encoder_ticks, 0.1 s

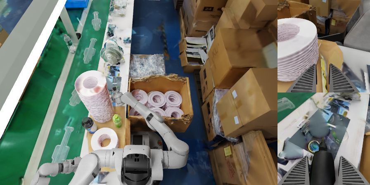R joints -17 12 -54 -62 76 -55 -57, 624 217 36, 57 22 -79, 42 -91 6, 81. L joints 172 25 -57 -121 -28 -36 -72, 27 301 80, 24 -73 -64, -95 -32 1, 34. Camera -122 -3 1321, 52 0 -86, 2 -100 1
1849,2190,1429,1344,2911,1424,1402,81,4004,2335,1399,669,1727,1633,1225,34

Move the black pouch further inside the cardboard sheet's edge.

1849,2191,1413,1362,2897,1443,1429,82,4004,2335,1399,669,1727,1633,1225,35
